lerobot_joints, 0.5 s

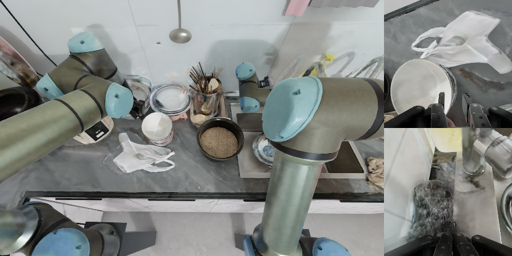R joints 90 -51 96 -150 -120 -96, 693 -347 209, 21 -50 -84, -98 -10 -18, 0. L joints 66 -92 112 -112 -101 -9, 455 238 384, -6 -18 -98, 25 95 -19, 28. Camera 68 -4 943, 51 3 -86, 3 -100 -2
{"right_j1.pos": 90.4, "right_j2.pos": -51.1, "right_j3.pos": 96.4, "right_j4.pos": -149.7, "right_j5.pos": -120.4, "right_j6.pos": -96.0, "right_grip.pos": 0, "left_j1.pos": 65.8, "left_j2.pos": -91.5, "left_j3.pos": 111.8, "left_j4.pos": -112.3, "left_j5.pos": -101.2, "left_j6.pos": -8.9, "left_grip.pos": 31}

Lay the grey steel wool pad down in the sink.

{"right_j1.pos": 90.4, "right_j2.pos": -52.8, "right_j3.pos": 96.5, "right_j4.pos": -148.1, "right_j5.pos": -120.4, "right_j6.pos": -96.0, "right_grip.pos": 0, "left_j1.pos": 65.8, "left_j2.pos": -91.5, "left_j3.pos": 111.8, "left_j4.pos": -112.3, "left_j5.pos": -101.2, "left_j6.pos": -8.9, "left_grip.pos": 32}
